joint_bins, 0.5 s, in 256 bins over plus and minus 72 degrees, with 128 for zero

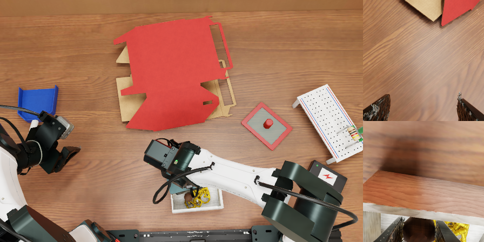R joints 60 105 64 -50 -1 47, 155 18 42, -2 -1 -100, 22 -98 1, 23. L joints 39 82 54 -58 37 81, 251 325 136, 42 -43 -80, -69 -73 3, 60. Camera 29 36 910, 33 -1 -94, -3 -100 0

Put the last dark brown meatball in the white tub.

128 128 128 128 130 129 101 128 128 128 128 128 128 163
